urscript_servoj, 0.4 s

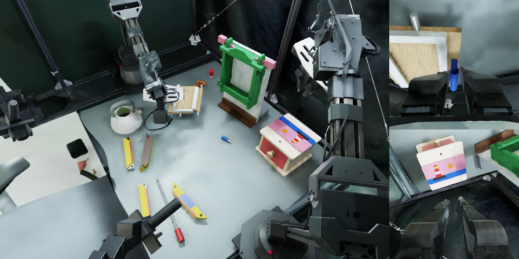R joints -42 -24 0 -3 93 59, 194 -262 362, 28 22 -93, 15 95 27, 9. L joints -10 16 14 19 90 20, 25 169 94, 42 41 -81, -78 62 -9, 11. Camera -311 -529 794, 35 55 -76, 84 -55 -1
servoj([-0.7382, -0.4195, -0.0062, -0.0598, 1.6220, 1.0297]) # right
rq_move(218) # right
servoj([-0.1731, 0.2815, 0.2491, 0.3403, 1.5707, 0.3577]) # left
rq_move(209) # left

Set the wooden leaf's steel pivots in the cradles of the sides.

servoj([-0.6330, -0.3215, -0.1015, -0.0930, 1.6578, 0.7877]) # right
rq_move(196) # right
servoj([-0.2821, 0.3189, 0.2128, 0.5538, 1.5833, 0.5231]) # left
rq_move(255) # left
